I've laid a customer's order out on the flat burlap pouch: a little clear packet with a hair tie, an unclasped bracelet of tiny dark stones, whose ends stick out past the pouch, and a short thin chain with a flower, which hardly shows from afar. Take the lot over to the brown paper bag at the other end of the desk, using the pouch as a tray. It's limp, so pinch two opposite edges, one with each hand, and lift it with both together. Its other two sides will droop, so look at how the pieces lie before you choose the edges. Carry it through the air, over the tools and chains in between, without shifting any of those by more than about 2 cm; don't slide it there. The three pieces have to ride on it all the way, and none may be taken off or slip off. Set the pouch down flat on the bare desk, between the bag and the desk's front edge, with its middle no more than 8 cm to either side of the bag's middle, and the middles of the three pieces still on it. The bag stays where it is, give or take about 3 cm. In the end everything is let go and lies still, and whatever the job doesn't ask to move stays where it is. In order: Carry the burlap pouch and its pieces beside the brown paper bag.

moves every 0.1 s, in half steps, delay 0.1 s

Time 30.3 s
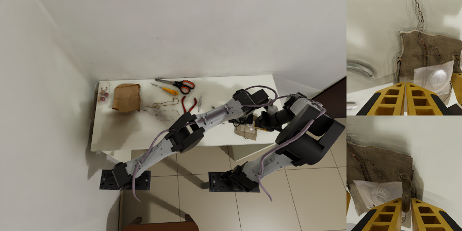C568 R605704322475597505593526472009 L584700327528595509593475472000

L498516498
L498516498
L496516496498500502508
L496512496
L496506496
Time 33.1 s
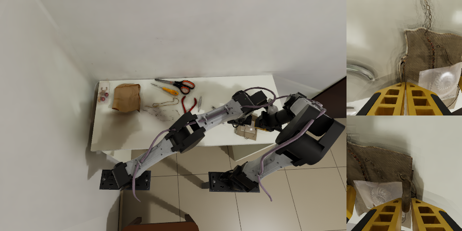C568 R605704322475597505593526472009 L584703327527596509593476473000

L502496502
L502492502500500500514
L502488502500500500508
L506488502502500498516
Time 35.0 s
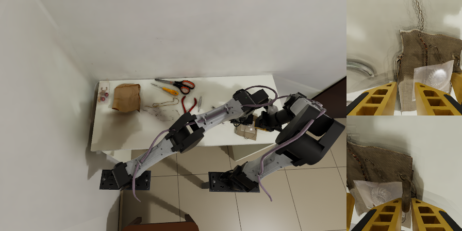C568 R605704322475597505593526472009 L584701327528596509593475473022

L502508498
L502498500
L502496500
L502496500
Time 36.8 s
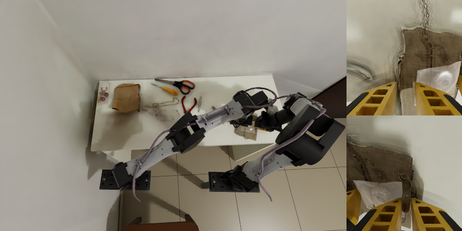C568 R605704322475597505593526472009 L584703327527596508593476472022

hold
hold
hold
hold
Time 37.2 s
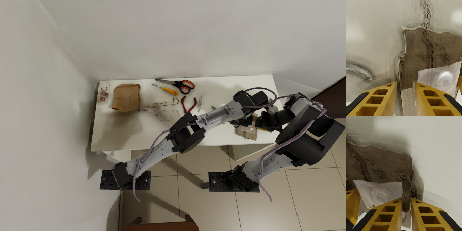C568 R606705322475597505593526472009 L584703327527596508593476472022

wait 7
R500498502 L500496500
L500494500
L500496500
hold
hold
hold
hold
hold
hold
L502496500
L502496502
L502496502
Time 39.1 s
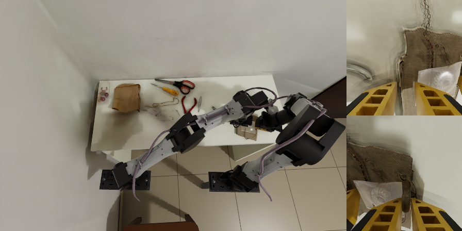C568 R606705322475597505593526473009 L584703327527596508593476473022

L504496502
L504496502
L504496502
L504496502
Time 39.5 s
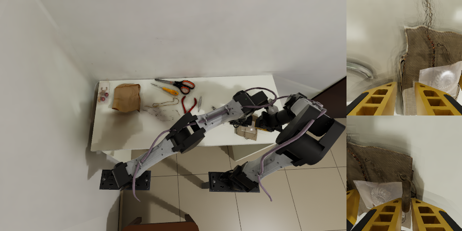C568 R606705322475597505593526473009 L584703326526596508593477473022

L504498502
hold
hold
R498500500500500500508
R496500500
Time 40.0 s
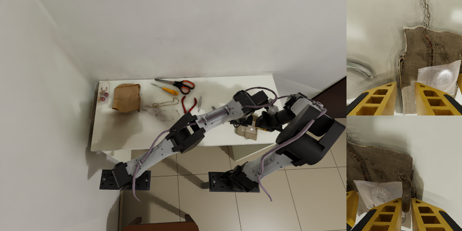C568 R606704322475597506593526473009 L584702327527596508593476473022

L500502500500500500495
L500502500500500500495
L500504500500500500495
L500504500500500500495
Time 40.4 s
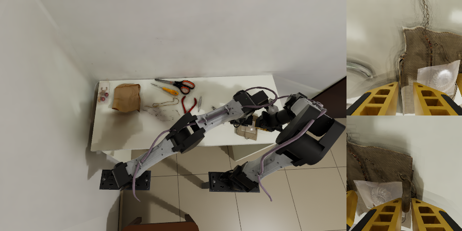C568 R606704322475597506593526473009 L584702327527596508593476473017

L500504500500500500495
L498504498500500500495
L498504498500500500495
L496502496498500502495
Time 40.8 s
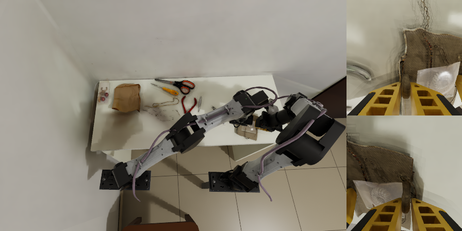C568 R606704322475597505593526472009 L585702327528596509593476472009

L496498496498500500495
L498496498498500500495
L496498498498500500508
L498496498
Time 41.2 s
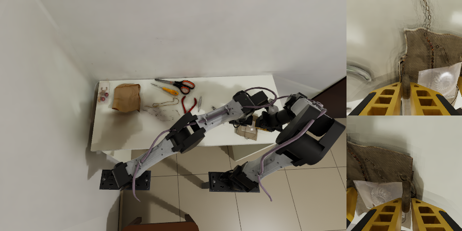C568 R606704322475597505593525472009 L585703327527596509593476473009

L498498498
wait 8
R500494500500500500505 L502494500500500498505
R502490502 L502490500
R500482504 L502484500500500494500
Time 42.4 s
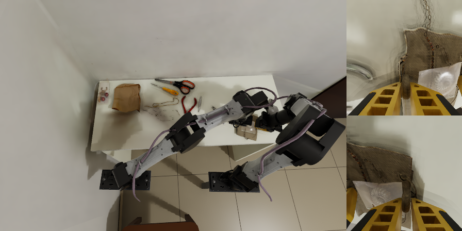C568 R606705322474597505592526472009 L584703327527596509593476473009

R498476504 L504478500500500492500
R497468510 L506470502499500488500
R495466514 L508466504499500486500
R495466518 L508464504497500484500
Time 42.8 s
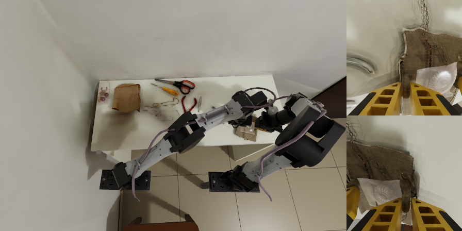C568 R604702321473596504592527471009 L583701325528596507593475473009

R497466520 L506464508497500484500
R503472520506500496500 L505474510499500488500
R507478518506500496500 L505482510500500492500
R509484516 L506488508502500494500
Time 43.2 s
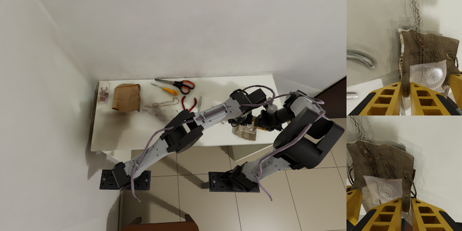C568 R602700321474596504592526472009 L583697325533594506591470473009

R509486516 L506492508502500494500
R509486516 L506492508
R509486516 L506488508
R507488514 L504488508
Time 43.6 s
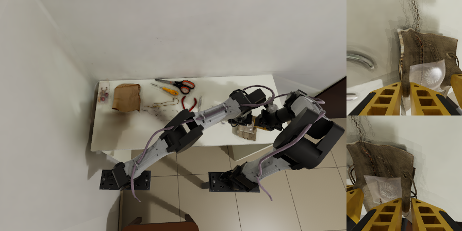C568 R603699322474596504592526472009 L583698325534594506591469473009

R505492510 L504490504
R502494506 L504496500
R500496502 L504500498
L502502498
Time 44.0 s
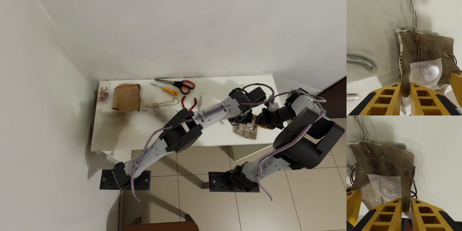C568 R603698323475597505593526472009 L584696327535593507591468473009

hold
hold
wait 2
R500492502 L502494498
R500484502 L502486498
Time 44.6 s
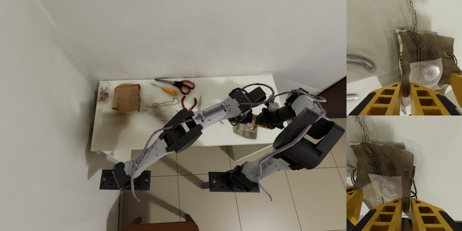C568 R603697323475597506593526472009 L584696326536593507591467473009

R496474502 L496474500
R492468502 L492464500
R476464503502498500500 L476454499500498498500
R460464502 L460444498
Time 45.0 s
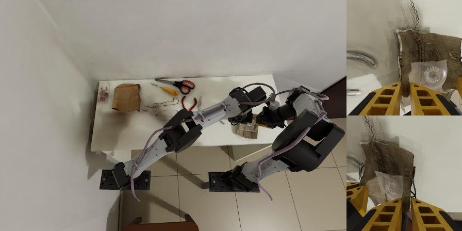C568 R602693323475597505593526472009 L583694326535594506591468474009

R442466503502496500500 L438448500502496498500
R430468502500496502500 L426458498500494500500
R444484497 L442480493
R439492492496500504500 L441490491498496504500
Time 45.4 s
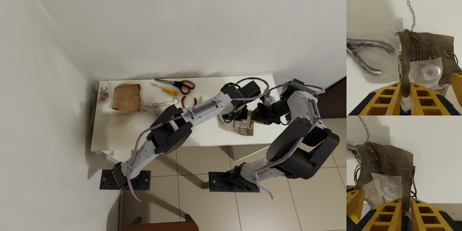C568 R592685324476597506594525478009 L573684326537593509591466476009

R431494488496500504500 L431494490
R437498484494500504500 L439496490498498504500
R435498486496502506500 L437488490500498502500
R429502486494502506500 L429490490500496502500
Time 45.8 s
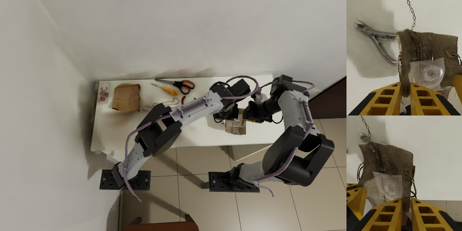C568 R582682324475597506595525481009 L563682326536593510592466480009

R439508486492500506500 L439498490
R437510486494502504500 L437500488498498502500
R431512484494502504500 L427508488498498502500
R443512485494502504500 L439510488
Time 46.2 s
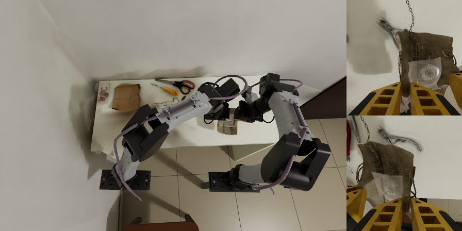C568 R571680323474596505595527484009 L553679324536593511592466482009

R443514487494502504500 L437506492498498502500
R435518488494502502500 L431510490498496502500
R445520485494500502500 L439512490
R445518487494502502500 L437510492498498504500
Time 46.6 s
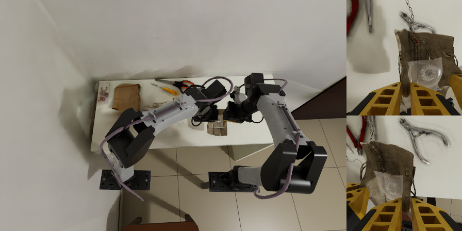C568 R560679322472596504595528487009 L542679323536593512593466485009

R437520486494502500500 L429510488498498504500
R449520487494502500500 L439512490
R447520487494504500500 L437510490498498504500
R441520485494502498500 L429512488498498506500
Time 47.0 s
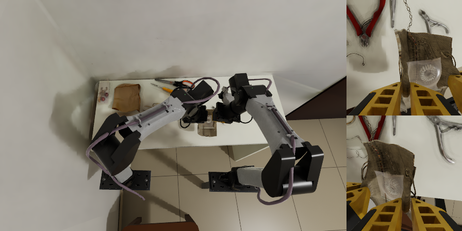C568 R549679322470595504595530490009 L531679321535593513593467487009

R451520485494502498500 L437514490498496506500
R451522487492504496500 L437512490498498506500
R445522487492504496500 L425514488498496508500
R455522489494502494500 L435516492498496508500
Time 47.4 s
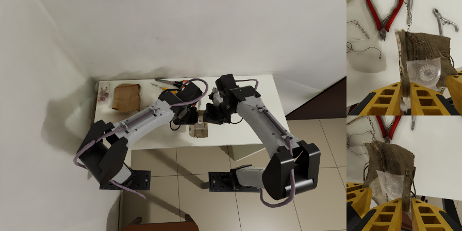C568 R538679320469595503595531493009 L521678320534593514594467490009

R453524491494502494500 L431512490498496508500
R444524493494502492500 L425514490498496508500
R456524497494502492500 L433514492498496508500
R452520499496502492500 L432512494500496508500
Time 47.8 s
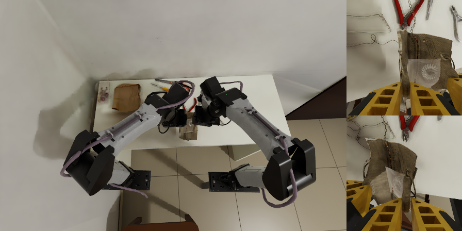C568 R527679318468595501595532496009 L510679318533593514594468493009

R444520497496502492500 L423514492499496510500
R452520499496500492500 L433516492499496510500
R450522499496502492500 L432514494501498510500
R442522499498500492500 L423514492499496510500
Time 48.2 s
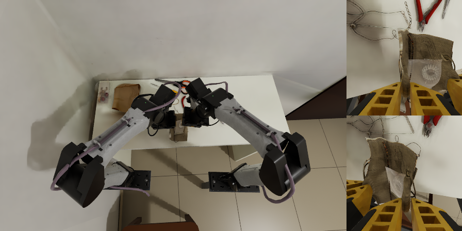C568 R517679316468595500595532498009 L500679316531594516595469496009

R452522501498500492500 L434514494499496510500
R450522501498500492500 L434512494501498510500
R442524499497500490500 L423512490499498510500
R450524499498500492500 L433512492499498510500
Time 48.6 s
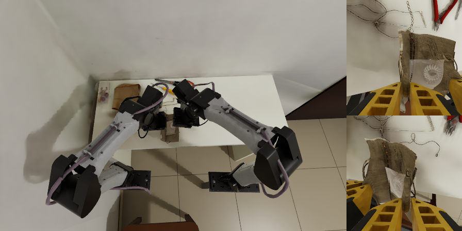C568 R507679316468595500595532500009 L490679315529594517596471499009

R448524501498500492500 L433512492498500508500
R442524501497500490500 L425512492498498508500
R450526499497498490500 L435514492496498508500
R450528499497498490500 L435512490498502506500
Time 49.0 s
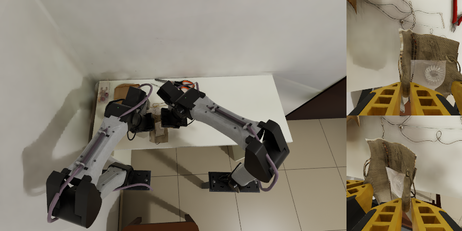C568 R495678315468595499595532503009 L478678313526595518596473503009

R444526499497498490500 L425512490496500506500
R454528499497498490500 L437512490496502506500
R452530499497498490500 L437512490496504506500
R444530499497498488500 L429510490496502504500
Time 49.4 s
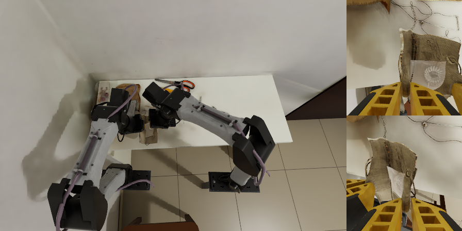C568 R485678314467594498594533505009 L468679312525595519596474506009

R452530499497498488500 L441510489
R450534499497498488500 L439510490498504504500
R444534501497498490500 L431510490498504502500
R454536501497498490500 L441510491
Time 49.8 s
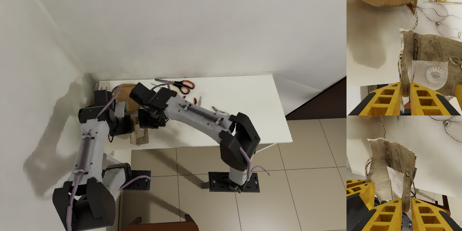C568 R474677314468595497594533507009 L457679311523595520596474510009

R452540499497496488500 L443514491496506502500
R448542503499498488500 L438518494494504500500
R444552503499496490500 L436526496494502500500
R452562501499496490500 L444530497494504500500
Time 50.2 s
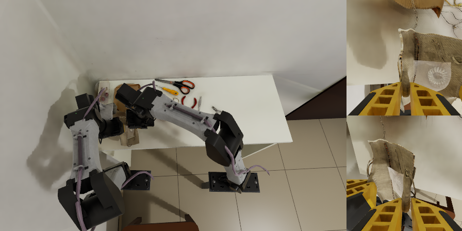C568 R463678313467594496594533510009 L447680309522595521596475513009

R474572508499500488500 L460538502496506500500
R487578511499500488500 L472546506496506498500
R497582510499500490500 L486554503496506498500
R501580510499500490500 L496556500494504496500
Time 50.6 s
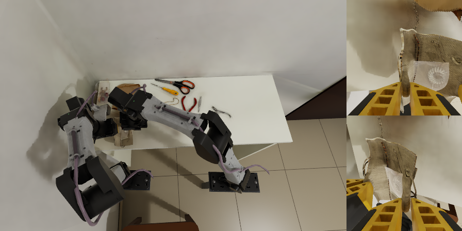C568 R458684314468595496594532511009 L440685310521595522596476512009

R508580506497500488500 L500550498492502494500
R516580501495500486500 L502540494490500495500
R520582501495500484500 L504536492490500495500
R520578501495500484500 L504534492492500496500
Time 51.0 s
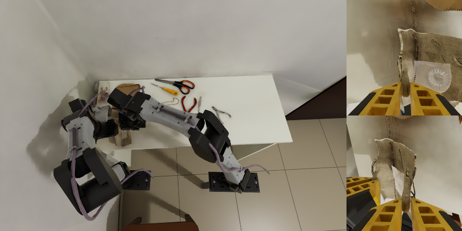C568 R456687315467594497594533511009 L439690312521595522597476510009

R520578501495500486500 L504536494492500496500
R520578501497500486500 L504534494492500496500
R522580501495500486500 L504534492490498495500
R524578501495500484500 L504534492490498495500
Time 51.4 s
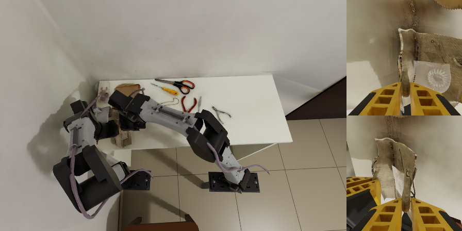C568 R455690315466594497593534512009 L439693312521595523597477510009

R524572501495500484500 L504528492490498495500
R524566501495500486500 L504522492490498495500
R524562501497500486500 L504518492492498496500
R524560501497500486500 L504518492492498496500
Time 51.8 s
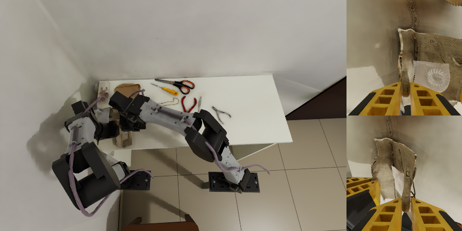C568 R455692315467594497594533511009 L439695312521595522597476510009

R522558501497500486500 L504518492492498496500
R522556503497500486500 L502516492492498496500
R520548501497500488500 L502512494494498496500
R514532499498498492500 L502508496
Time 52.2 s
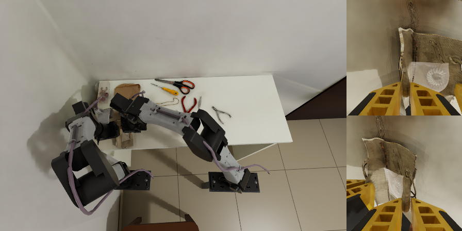C568 R457696314470595495595530511009 L439696311522595520596475511009

R506512502 L500504498
hold
hold
hold
